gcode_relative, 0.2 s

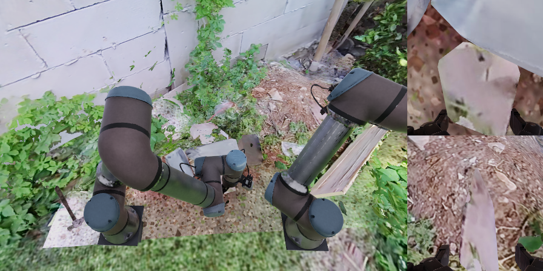R 633 -649 123, 28 4 -96, 45 -89 10, 87. L 182 -76 67, -3 4 -100, 66 -75 -5, 81. Camera -194 9 1123, 54 3 -84, 3 -100 -2

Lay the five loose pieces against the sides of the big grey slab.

T1 G91 G1 X0.0 Y0.0 Z0.0 A0.0 B0.0 C0.0 S87.5
T2 G91 G1 X-0.1 Y-0.3 Z-3.5 A0.0 B0.0 C0.0 S58.6
